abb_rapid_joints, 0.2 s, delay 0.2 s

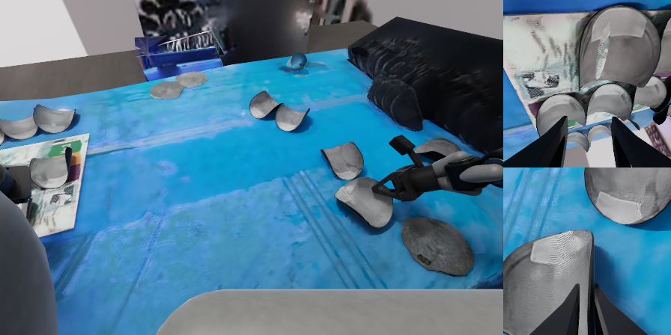R joints 4 86 -4 -122 67 35 -28, 465 -269 62, 36 55 -75, 58 -76 -29, 12. L joints -72 83 -91 -84 -76 -27 -25, 387 567 123, 30 46 -84, -43 85 31, 36. Torso joints 560. Base. Camera 64 58 549, 70 -1 -72, 0 -100 1
T_ROB_R: MoveAbsJ [3.6,85.7,-3.8,-122.3,66.9,34.9,-27.8], vmax, fine, tool0;
T_ROB_R: g_MoveTo 11.7;
T_ROB_L: MoveAbsJ [-72.2,82.5,-90.5,-83.8,-76.4,-26.7,-24.9], vmax, fine, tool0;
T_ROB_L: g_MoveTo 36.4;
Set_torso [560.0];
Set_base [0.0,0.0,0.0];

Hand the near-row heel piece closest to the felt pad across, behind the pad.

T_ROB_R: MoveAbsJ [3.6,87.0,-3.7,-122.3,68.0,34.9,-28.0], vmax, fine, tool0;
T_ROB_R: g_MoveTo 31.5;
T_ROB_L: MoveAbsJ [-66.0,75.1,-89.6,-77.1,-82.5,-23.7,-26.7], vmax, fine, tool0;
T_ROB_L: g_MoveTo 37.8;
Set_base [-0.1,0.0,0.0];
